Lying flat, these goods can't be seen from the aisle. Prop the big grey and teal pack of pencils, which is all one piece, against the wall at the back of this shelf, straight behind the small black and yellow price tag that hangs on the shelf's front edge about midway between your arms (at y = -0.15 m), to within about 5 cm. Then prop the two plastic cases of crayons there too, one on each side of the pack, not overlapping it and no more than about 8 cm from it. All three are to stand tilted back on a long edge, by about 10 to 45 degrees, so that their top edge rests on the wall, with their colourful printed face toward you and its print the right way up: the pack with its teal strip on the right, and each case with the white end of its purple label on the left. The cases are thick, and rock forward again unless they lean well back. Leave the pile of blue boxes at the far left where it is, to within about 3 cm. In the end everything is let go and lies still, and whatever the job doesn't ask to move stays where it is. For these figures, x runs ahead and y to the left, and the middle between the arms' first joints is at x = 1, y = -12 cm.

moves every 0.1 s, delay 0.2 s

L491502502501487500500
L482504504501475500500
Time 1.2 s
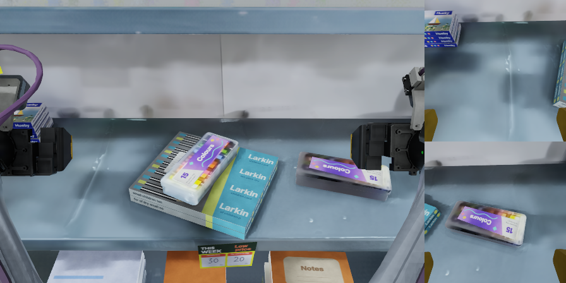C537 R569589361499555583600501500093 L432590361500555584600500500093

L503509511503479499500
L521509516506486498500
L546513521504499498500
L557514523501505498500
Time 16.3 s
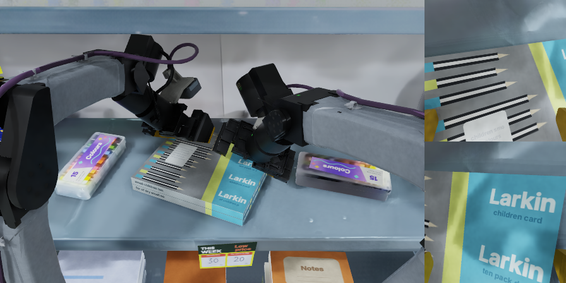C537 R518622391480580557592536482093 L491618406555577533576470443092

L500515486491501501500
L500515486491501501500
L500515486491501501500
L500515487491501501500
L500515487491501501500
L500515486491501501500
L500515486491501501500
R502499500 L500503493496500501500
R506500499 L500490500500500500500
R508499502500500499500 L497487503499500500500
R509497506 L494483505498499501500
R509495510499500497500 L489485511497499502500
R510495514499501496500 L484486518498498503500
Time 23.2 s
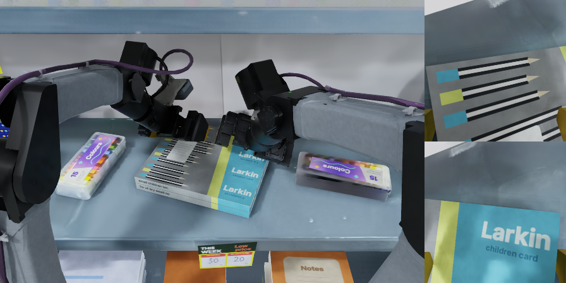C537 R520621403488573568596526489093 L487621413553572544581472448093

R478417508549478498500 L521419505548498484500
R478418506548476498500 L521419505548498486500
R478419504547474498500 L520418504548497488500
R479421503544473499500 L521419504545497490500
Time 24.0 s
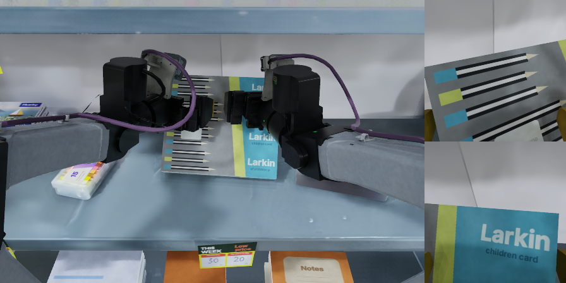C537 R524594411479515597598507520093 L489597414548520586588495452093

R477465500519474495500 L519443502527498497500
R474478499512477494500 L516451504523500498500
R472481496508479495500 L514455506520501498500
R470480492506480496500 L510454506519501498500
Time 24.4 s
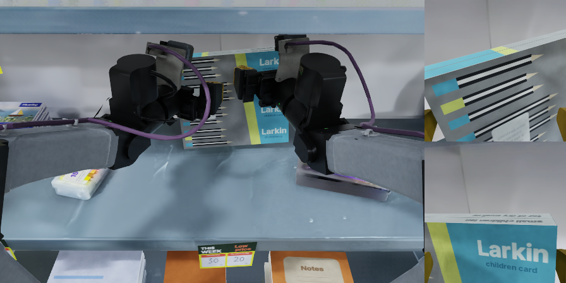C537 R527582416472493596596501528093 L493588414543505590590500457093

R471479490506482496500 L510450505519502497500
R474482489507484497500 L508448504521502496500
R476486488507485497500 L507447503523501495500
R480502490505487497500 L504457504522500495500
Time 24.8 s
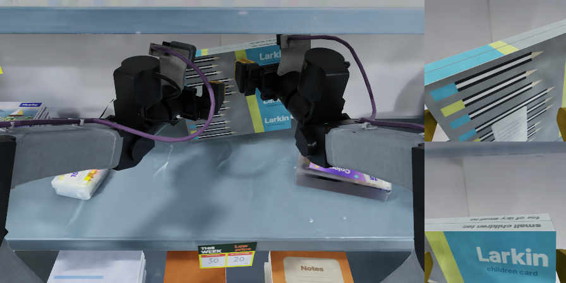C537 R527578418469488594595499532093 L493588415541504591591501459093

R483518492502489496500 L500469504521498496500
R485539495496491494500 L498488505517497498500
R487556498491492493500 L495503507513496500500
R487546498491492493500 L496494507512496499500
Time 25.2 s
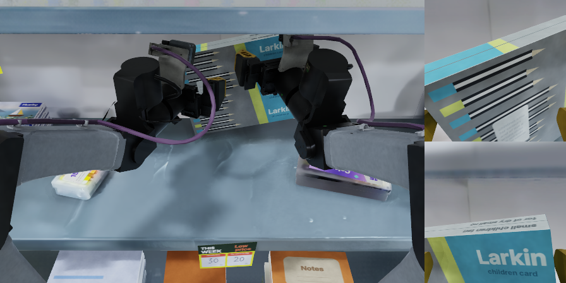C537 R526574417468478592595498532093 L493586416541498591591501459093

R486538498490491493500 L495487507511496499500
R485536499488491493500 L494487507509496499500
R485535499488491493500 L494487507508496500500
R485535499488491493500 L494487507508496500500
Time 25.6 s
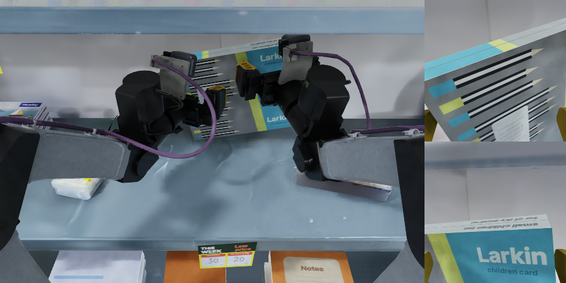C537 R527579417469476592595497531093 L494590416541495591591503459093

R485535499488491493500 L494487507508496500500
R485533498488491493500 L494487506508496500500
R485529499489491494500 L495487504506497499500
R486524499490492495500 L496487502505498499500
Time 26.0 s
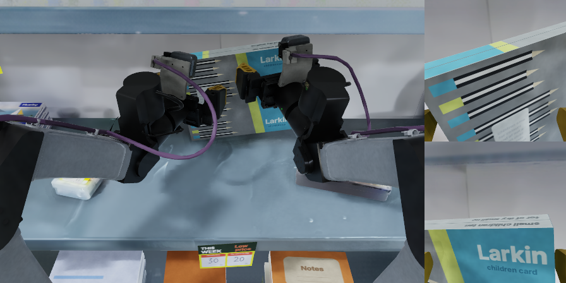C537 R527581417468478592595496532093 L493590416540493592592504461093

R488517498493493496500 L499488500504500499500
R490511497495494497500 L502489499504501499500
R491504497497495498500 L503489499504502499500
R492500497499496499500 L505490498503503499500
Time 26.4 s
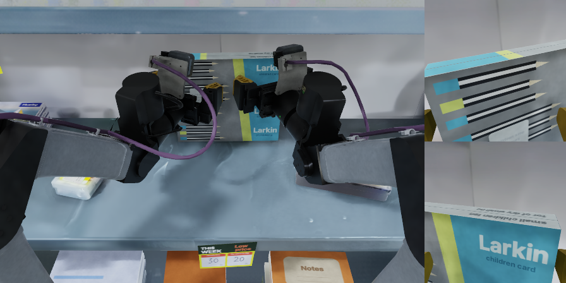C537 R525587418465486593594496535093 L491590418536491593593505465093

R493497497500496499500 L505491498503503499500
R493497496500496499500 L505492498502503499500
R493497497500496499500 L505492498502503499500
R493497497500496499500 L505492498502503499500
R493497497500496499500 L505492498502503499500
R493497496500496499500 L505492498502503499500
R493497497500496499500 L505492498502503499500
R493497497500496499500 L505492498502503499500
R493497497500496499500 L505492498502503499500
R490500498501495499500 L508495499503505499500
R487503499502493499500 L511498500504507499500
R486507506501492499500 L513502507503507499500
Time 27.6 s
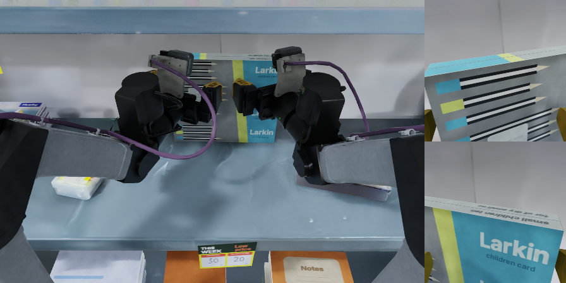C537 R525588418464488592593496536093 L491589418535490593594506465093

R485511512500492498500 L515506512501508500500
R486511520498493498500 L515505518501508500500
R486511526496494498500 L515505523499508501500
R488513528495495499500 L513507526498507501500
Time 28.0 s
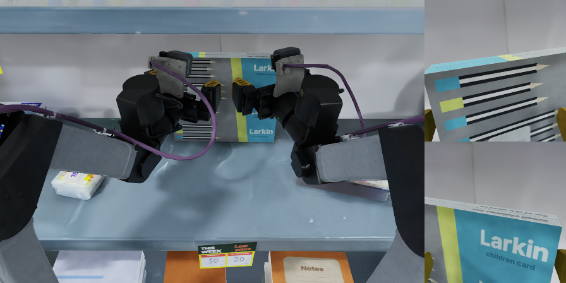C537 R525589420463484591593494537093 L490590422534486593594505466093

R489514528495496499500 L510509526497506501500
R491515524495496499500 L509510522497505501500
R493516521494497499500 L507510519496504501500
R493514513494496499500 L507509511496504500500
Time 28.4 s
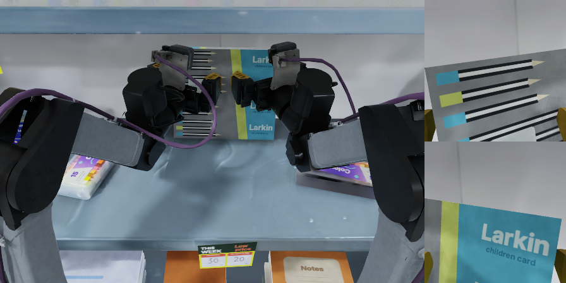C537 R525590429464483592593494536093 L491591430534485593594506466093

R493513508494496499500 L507508506496504500500
R493512504494497499500 L507507502496504500500
R493512504494497499500 L507507501496504500500
R493512504494497499500 L507507501496504500500
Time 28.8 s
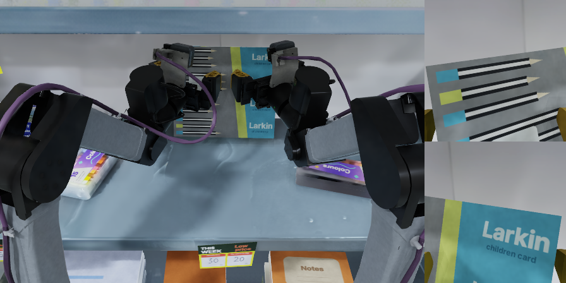C537 R525590433463483591593493536093 L491591434535485593594506466093

R493512504494497499500 L507507502496504500500
R493511503494497499500 L507507501496503500500
R493511502494497499500 L507506501496503500500
R493511502494497499500 L506506500496503500500
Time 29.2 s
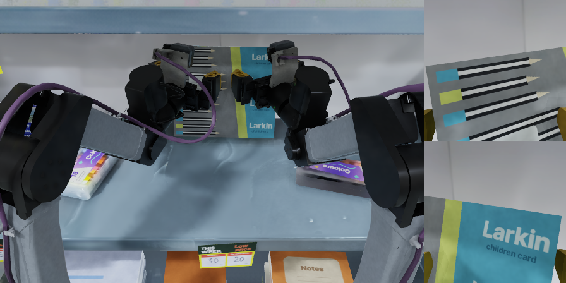C537 R525591433463483591593493536093 L491591434535485592594507465093

R493511502494497499500 L506506500496503500500
R493511502494497499500 L506506500496503500500
R493511502494497499500 L506506500496503500500
R493511502494497499500 L506506500496503500500
R493511502494497499500 L506506500496503500500
R493512503494497499500 L507506501496503500500
R493512504494497499500 L507507502496503500500
R490512503494495499500 L509507501497505500500
R488512502494493499500 L511506500497506500500
R497511500494492499500 L502506498497508500500
R506511499494491499500 L493506496497509500500
